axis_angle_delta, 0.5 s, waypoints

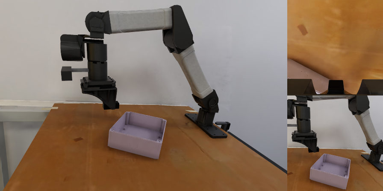R 379 -3 76, -9 0 -100, 12 -99 -1, 22. Camera 449 517 271, -30 -91 -28, -95 27 14

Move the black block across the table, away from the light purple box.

position: -10.0 -10.1 0.7; rotation: -0.03 -0.26 -0.96 17.1; gripper: 0.0
